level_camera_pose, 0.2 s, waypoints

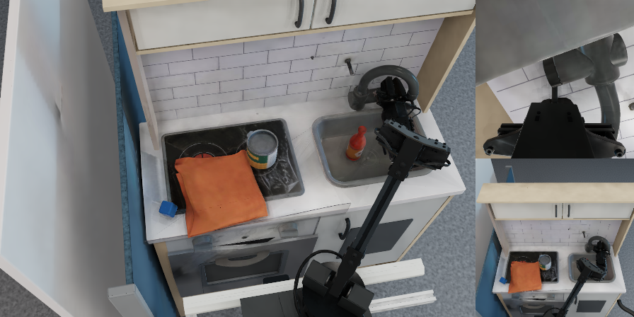R 328 822 676, -10 -9 99, -93 -35 -13, 7. Camera 886, 0 86 51, 100 0 0
R582706419490491599407465487007

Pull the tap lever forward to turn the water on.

R583709414490491599412454487000
